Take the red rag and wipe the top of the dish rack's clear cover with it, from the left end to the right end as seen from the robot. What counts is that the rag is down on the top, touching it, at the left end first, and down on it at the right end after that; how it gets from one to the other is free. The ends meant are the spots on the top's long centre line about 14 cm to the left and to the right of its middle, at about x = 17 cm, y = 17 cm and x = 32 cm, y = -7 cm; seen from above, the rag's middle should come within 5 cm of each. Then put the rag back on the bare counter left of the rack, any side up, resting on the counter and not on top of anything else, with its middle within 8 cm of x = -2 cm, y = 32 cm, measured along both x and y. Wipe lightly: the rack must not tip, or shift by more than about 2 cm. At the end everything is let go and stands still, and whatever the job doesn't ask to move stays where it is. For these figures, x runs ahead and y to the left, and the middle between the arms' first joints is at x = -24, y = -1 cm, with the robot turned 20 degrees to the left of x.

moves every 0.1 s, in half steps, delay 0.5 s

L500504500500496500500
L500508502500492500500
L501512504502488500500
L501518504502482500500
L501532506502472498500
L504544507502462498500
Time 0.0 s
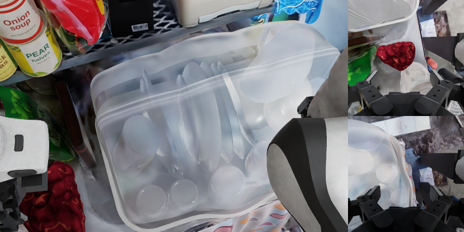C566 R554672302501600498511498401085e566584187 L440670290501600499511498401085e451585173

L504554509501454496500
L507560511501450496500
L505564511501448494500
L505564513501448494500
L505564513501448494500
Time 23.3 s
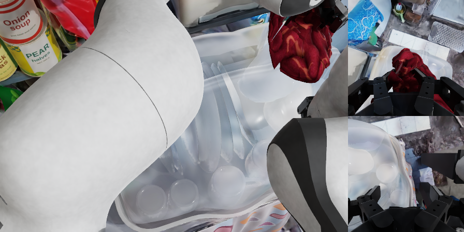C566 R554672302501600498511498401085e566584187 L558651360523596514560498420031e468594257

hold
hold
hold
hold
hold
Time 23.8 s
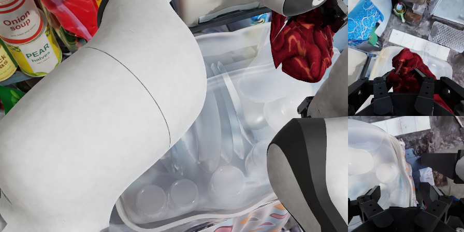C566 R554672302501600498511498401085e566584187 L558651360522596515560498420031e469595257

hold
hold
hold
hold
hold
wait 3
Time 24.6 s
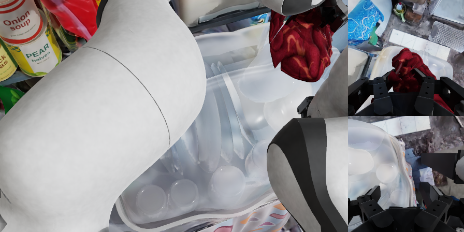C566 R554672302501600498511498401085e566584187 L558651360522596515560498420031e469595257

hold
L495482495
L486466493
L468440487
L451418482
L430414471
L413422462504496499490
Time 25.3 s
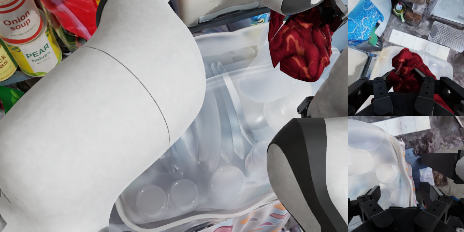C566 R554672302501600498511498401085e566584187 L558651360523596514560498420031e469594257

L405436454
L397464446502496502490
L396484438
L393498434500496502490
L411504444
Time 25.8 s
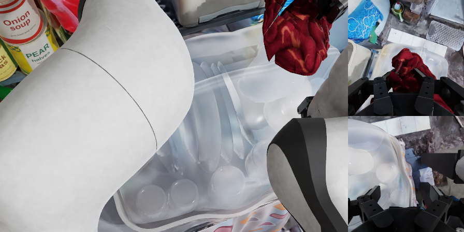C566 R554672302501600498511498401085e566584187 L552640358524596512559496419031e466591253

L411504444505494503490
L411504444504494501490
L405504442504494501490
L417504451506494501490
L413504450507494503490
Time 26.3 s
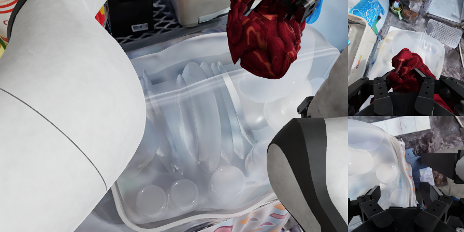C566 R554672302501600498511498401085e566584187 L536635350525596510559493420031e460583241

L410506447507494503490
L405508442504494501490
L417508449504494501490
L414508446505494503490
L411508442505494503490
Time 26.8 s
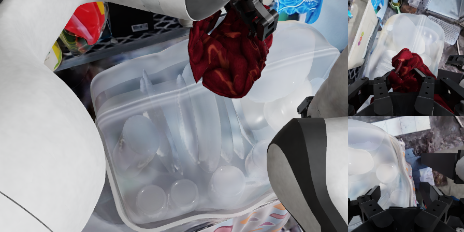C566 R554672302501600498511498401085e566584187 L523635343526596509559491420031e456579228

L406508437502496502490
L418508445
L413508442502494502490
L412508440502494502490
L405510435502494502490
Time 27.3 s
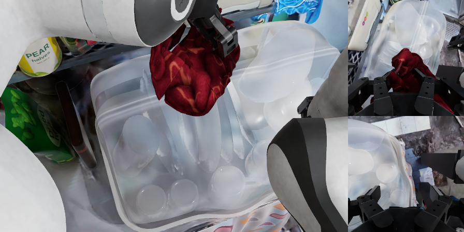C566 R554672302501600498511498401085e566584187 L510635336527596509560491421031e454577217

L420510445503494503490
L417510443503494503490
L417510441502494502490
L410510437
L422510446502494502490
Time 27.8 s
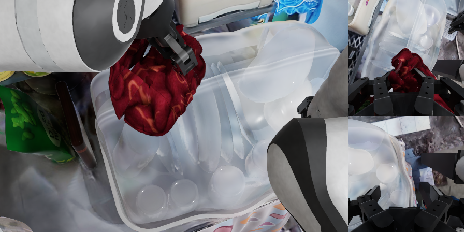C566 R554672302501600498511498401085e566584187 L496634329528595508560489421031e453576206

L419510443502494502490
L419512441500494502490
L412512436
L426514445500494502490
L422520446503494503490
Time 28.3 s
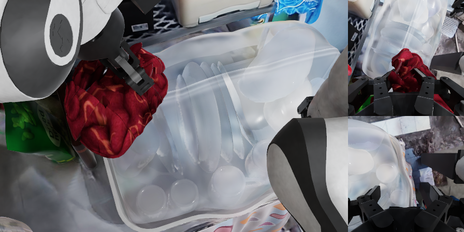C566 R554672302501600498511498401085e566584187 L482634321529595508560488421030e452577197

L419530443501494504490
L412536438501494504490
L424534446501494506490
L434554452502494508490
L443574456502496510490
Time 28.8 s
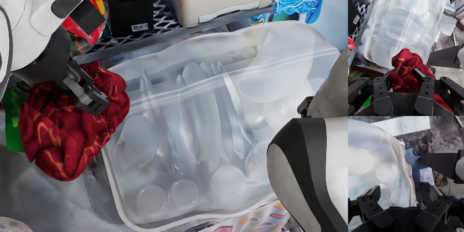C566 R554672302501600498511498401085e566584187 L469634314531595507561486422030e451578190

L445592457502496510490
L451582466502496510490
L461588472503494512490
L468592478505494511490
L476602483505494511490
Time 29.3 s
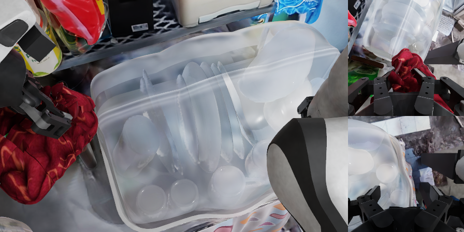C566 R554672302501600498511498401085e566584187 L459639307534594506561483422030e451580185

L480588482505496511490
L482592484505496511490
L485594487504496509490
L489604488504496509490
L491590490502498508490
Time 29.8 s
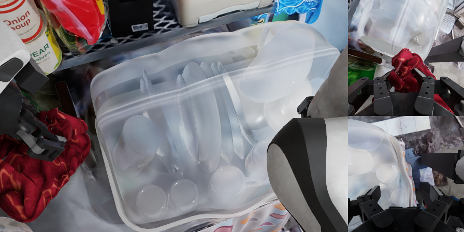C566 R554672302501600498511498401085e566584187 L455653305534594506561483423030e451580183

L494594493501498506490
L496598499
L496608501
L498594498
L497598497
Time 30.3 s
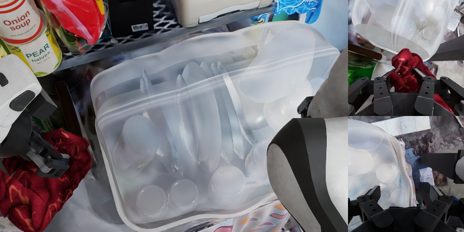C566 R554672302501600498511498401085e566584187 L453669303531595507562485423030e451580184

L497600497
L495608497
L495592495
L495596495
L495598495
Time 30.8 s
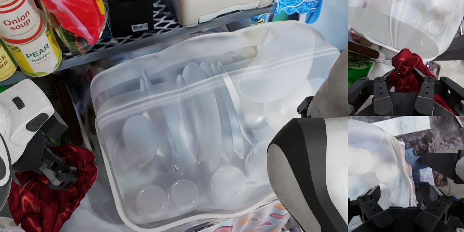C566 R554672302501600498511498401085e566584187 L453682303531595507562485423030e450578189

L495606495
L494590493
L492592492
L490586494
L491590490
